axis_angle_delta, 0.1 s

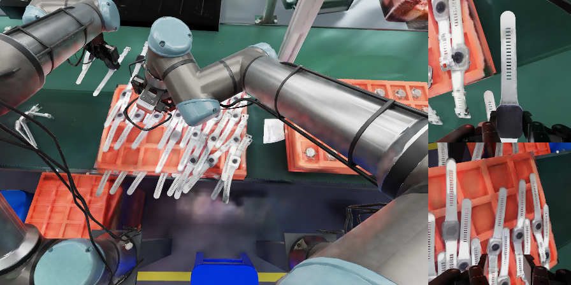R 438 185 181, 14 36 -92, 32 87 38, 50. L 675 398 86, -7 -16 -98, 35 92 -18, 35. Camera 72 -6 755, 39 1 -92, 2 -100 0

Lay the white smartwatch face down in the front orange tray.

right position: 0.8 0.9 0.6; rotation: 0.92 -0.39 -0.02 6.1; gripper: 5.0
left position: -1.1 -0.4 1.6; rotation: -0.95 0.32 -0.06 7.9; gripper: 0.0
